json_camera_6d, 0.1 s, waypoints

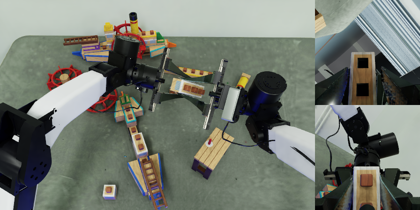R 63 -43 592, -95 -26 18, 25 -97 -8, 31. L 78 -46 637, 97 24 5, 25 -97 -8, 43. Camera 708, 0 -58 -81
{"right": {"position": [0.063, -0.043, 0.592], "rotation": [-0.198, 0.032, -0.980, 0.246, -0.966, -0.082], "gripper": 0.031}, "left": {"position": [0.078, -0.046, 0.637], "rotation": [-0.025, -0.094, 0.995, 0.247, -0.965, -0.085], "gripper": 0.043}}

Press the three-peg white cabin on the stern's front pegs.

{"right": {"position": [0.063, -0.043, 0.592], "rotation": [-0.200, 0.037, -0.979, 0.248, -0.965, -0.087], "gripper": 0.000}, "left": {"position": [0.031, -0.057, 0.625], "rotation": [-0.076, -0.206, 0.976, 0.227, -0.956, -0.184], "gripper": 0.044}}
